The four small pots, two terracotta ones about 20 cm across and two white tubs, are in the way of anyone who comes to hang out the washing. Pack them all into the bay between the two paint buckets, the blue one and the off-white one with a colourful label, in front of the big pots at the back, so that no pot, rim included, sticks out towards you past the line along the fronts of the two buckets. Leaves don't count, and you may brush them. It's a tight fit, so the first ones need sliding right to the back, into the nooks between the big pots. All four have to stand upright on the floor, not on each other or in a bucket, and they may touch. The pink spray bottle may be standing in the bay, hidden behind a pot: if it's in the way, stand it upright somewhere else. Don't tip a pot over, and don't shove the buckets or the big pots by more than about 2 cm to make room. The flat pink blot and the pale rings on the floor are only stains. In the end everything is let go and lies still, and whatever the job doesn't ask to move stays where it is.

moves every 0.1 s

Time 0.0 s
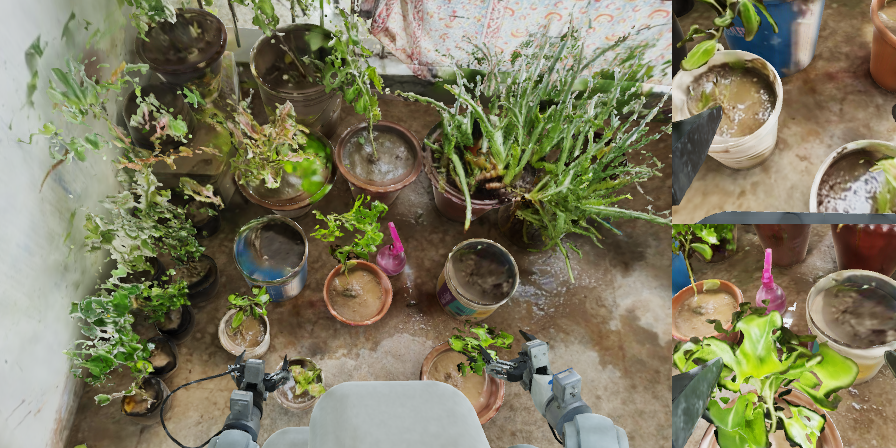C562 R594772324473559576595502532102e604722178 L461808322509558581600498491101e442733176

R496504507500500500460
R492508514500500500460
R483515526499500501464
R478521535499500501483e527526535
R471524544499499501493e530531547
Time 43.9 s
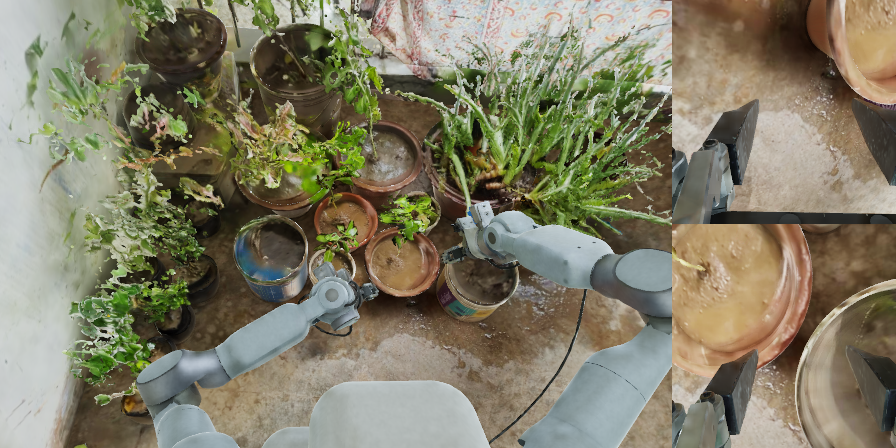C562 R582806382480596521594513530060e629672309 L523810354528591531580461545059e424746285

R512485440501518503500e544487449 L493479452503502507500
R510485439501516503500 L493477443503504507500
R508489449502512503500 L496481448502504505500
R504492457501508502500 L497486457501502503500
R502498473500505501500 L499494471501501502500e492492504
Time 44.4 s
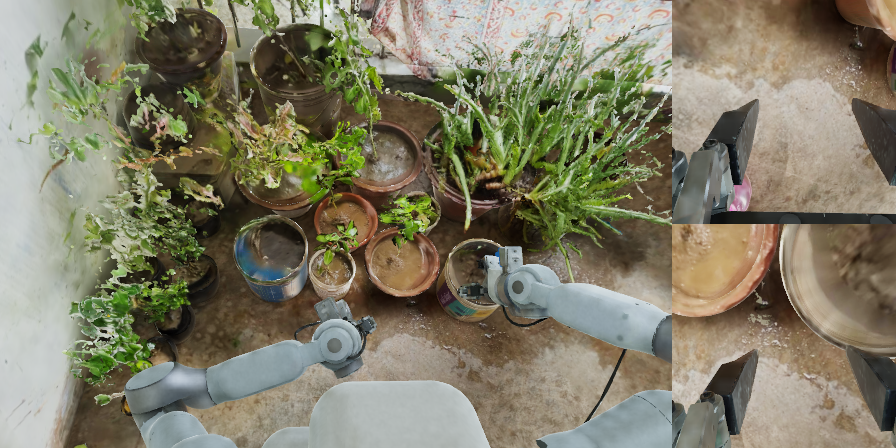C562 R589801359484595528599515508060e647669286 L518801334519592534585467541059e419746281

R499502484e508507485 L500501480e493489509
R500502494e505506492 L499501492
R499502497 L500500497
L500500499
hold
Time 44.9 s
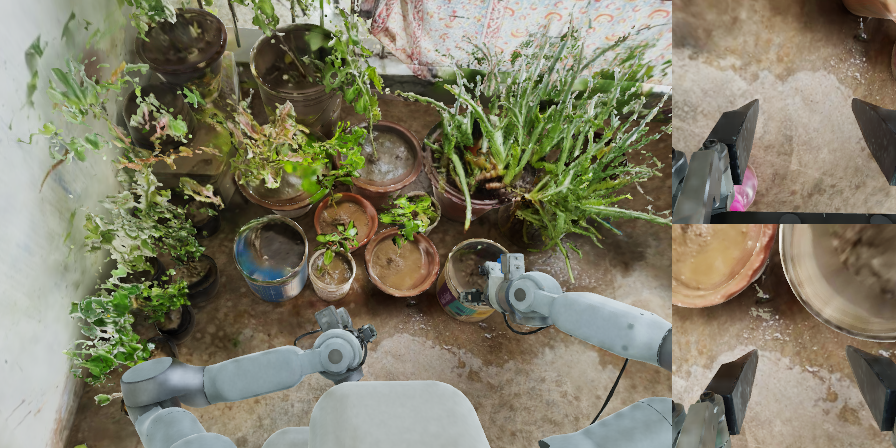C562 R589801355483594528599516506060e649671283 L518801329519592534586468540059e417743283

hold
hold
hold
hold
hold
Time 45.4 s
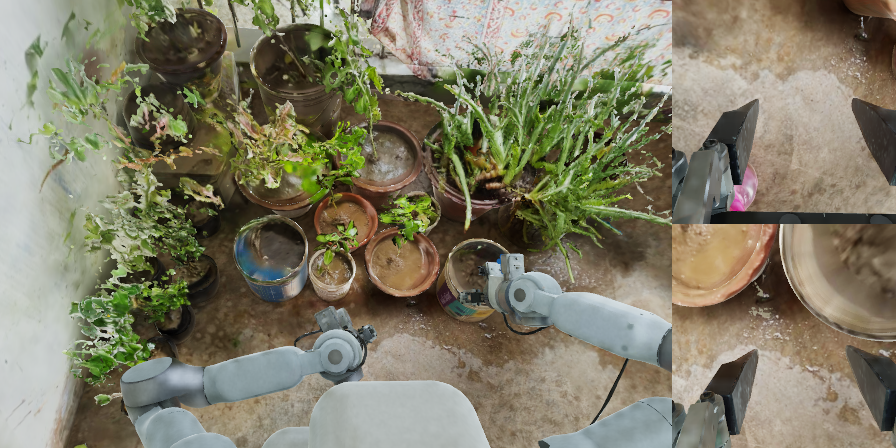C562 R589802355483594528599516506060e649671283 L518802329519592534586468540059e417743283

hold
hold
hold
hold
hold
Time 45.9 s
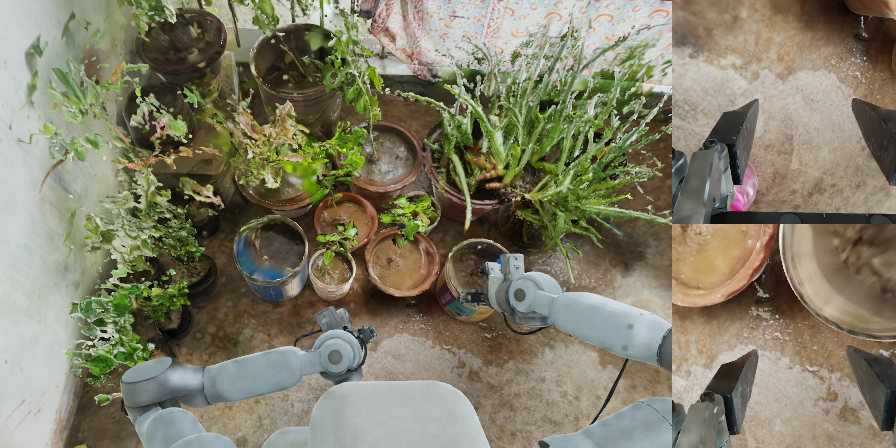C562 R589802355483594528599516506060e649671283 L518802329519592534586468540059e417743283

done
